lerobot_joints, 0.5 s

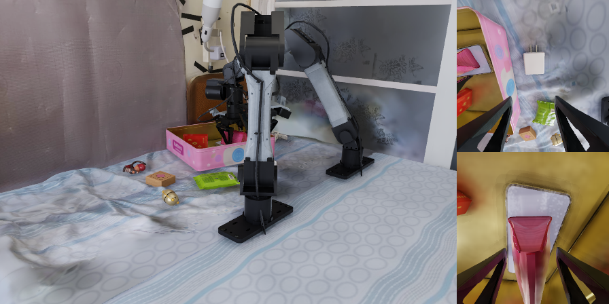R joints 18 121 93 -63 0 19, 377 -110 43, -2 -1 -100, -3 -100 1, 76. L joints -51 94 74 -65 -2 59, 200 -8 120, 8 -6 -99, -94 34 -10, 66. Camera -494 851 455, 65 -69 -33, -73 -69 0
{"right_j1.pos": 17.6, "right_j2.pos": 121.0, "right_j3.pos": 93.2, "right_j4.pos": -63.4, "right_j5.pos": 0.1, "right_j6.pos": 19.4, "right_grip.pos": 77, "left_j1.pos": -50.7, "left_j2.pos": 93.5, "left_j3.pos": 74.2, "left_j4.pos": -65.2, "left_j5.pos": -1.6, "left_j6.pos": 59.1, "left_grip.pos": 67}

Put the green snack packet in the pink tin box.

{"right_j1.pos": 17.6, "right_j2.pos": 121.0, "right_j3.pos": 93.2, "right_j4.pos": -63.4, "right_j5.pos": 0.1, "right_j6.pos": 19.4, "right_grip.pos": 77, "left_j1.pos": -35.5, "left_j2.pos": 84.4, "left_j3.pos": 67.9, "left_j4.pos": -69.7, "left_j5.pos": 2.6, "left_j6.pos": 79.6, "left_grip.pos": 84}
